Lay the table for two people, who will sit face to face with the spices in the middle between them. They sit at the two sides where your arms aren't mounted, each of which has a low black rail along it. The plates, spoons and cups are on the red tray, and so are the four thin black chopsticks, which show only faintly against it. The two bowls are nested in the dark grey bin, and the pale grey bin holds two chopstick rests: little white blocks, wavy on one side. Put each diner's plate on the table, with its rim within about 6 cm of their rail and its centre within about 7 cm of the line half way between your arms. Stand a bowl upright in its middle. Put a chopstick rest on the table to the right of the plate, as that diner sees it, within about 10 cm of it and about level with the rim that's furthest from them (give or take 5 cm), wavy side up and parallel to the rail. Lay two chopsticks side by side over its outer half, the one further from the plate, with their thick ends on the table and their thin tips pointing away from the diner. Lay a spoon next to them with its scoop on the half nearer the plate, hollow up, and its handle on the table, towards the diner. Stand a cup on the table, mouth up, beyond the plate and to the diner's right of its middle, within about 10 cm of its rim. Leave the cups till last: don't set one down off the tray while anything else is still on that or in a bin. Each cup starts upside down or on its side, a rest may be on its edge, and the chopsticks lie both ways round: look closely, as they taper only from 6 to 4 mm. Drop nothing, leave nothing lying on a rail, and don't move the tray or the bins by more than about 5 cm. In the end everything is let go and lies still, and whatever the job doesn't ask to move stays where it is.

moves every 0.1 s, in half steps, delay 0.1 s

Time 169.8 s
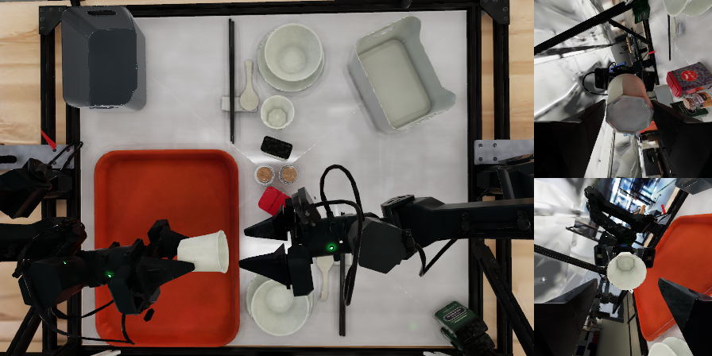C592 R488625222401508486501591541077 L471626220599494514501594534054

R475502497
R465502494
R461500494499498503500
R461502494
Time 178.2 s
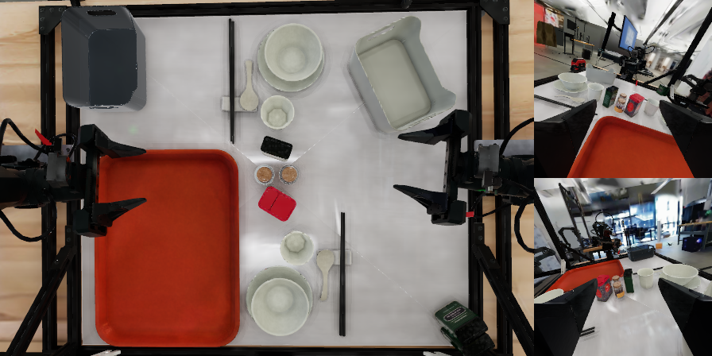C592 R550632256402507516517516597077 L448632252599508510512471405079

hold
hold
hold
hold
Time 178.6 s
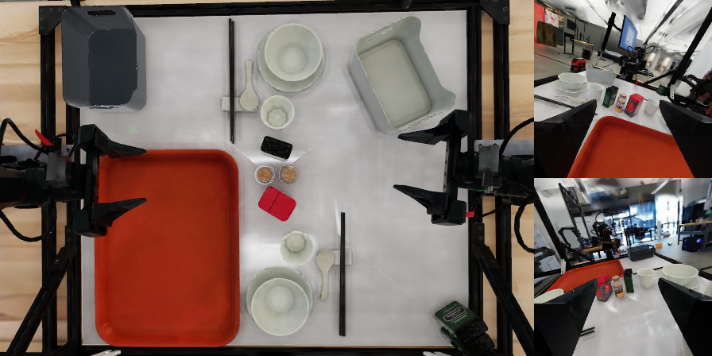C592 R550632256402507516517516597077 L448632252599508510512471405079

done
